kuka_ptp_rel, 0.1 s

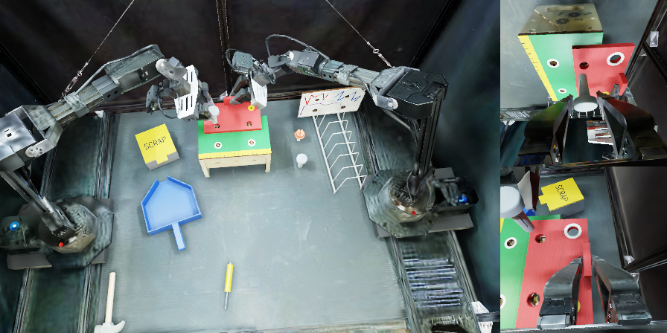R joints -48 20 3 60 43 -83, 319 -6 164, -1 79 -62, 100 -1 -3, 10. L joints 38 10 -5 -15 67 -140, 241 51 218, -1 -39 -92, 100 0 -1, 32. Camera -287 -20 983, 42 -2 -91, -9 -100 -2

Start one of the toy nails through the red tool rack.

R: GRIP(0.0)
L: PTP_REL {A1 -0.06, A2 0.10, A3 0.38, A4 -0.03, A5 -0.54, A6 0.08}
L: GRIP(0.0)
